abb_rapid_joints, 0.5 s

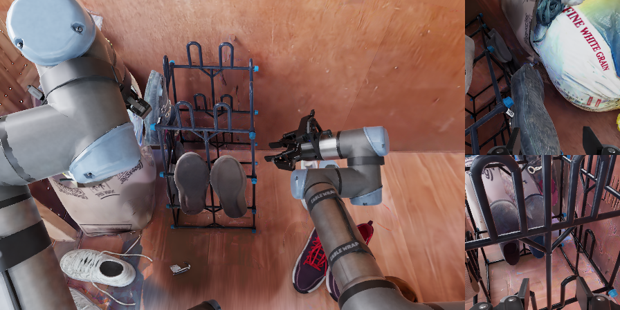R joints -87 -91 -115 -36 141 -56, 525 -104 315, 25 79 -55, 95 -30 0, 50. L joints -65 -71 -71 -96 84 -123, 425 226 633, 52 13 -84, 45 80 40, 64. Camera -3 0 1065, 56 1 -83, 3 -100 0
T_ROB_R: MoveAbsJ [-86.5,-91.4,-114.7,-35.7,141.2,-55.5], vmax, fine, tool0;
T_ROB_R: g_MoveTo 49.6;
T_ROB_L: MoveAbsJ [-65.4,-70.6,-71.2,-96.0,84.1,-123.2], vmax, fine, tool0;
T_ROB_L: g_MoveTo 64.5;

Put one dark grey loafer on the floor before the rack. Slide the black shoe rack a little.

T_ROB_R: MoveAbsJ [-86.5,-91.5,-114.8,-35.9,141.9,-56.1], vmax, fine, tool0;
T_ROB_R: g_MoveTo 49.8;
T_ROB_L: MoveAbsJ [-79.5,-78.6,-63.2,-94.8,93.2,-167.2], vmax, fine, tool0;
T_ROB_L: g_MoveTo 64.2;
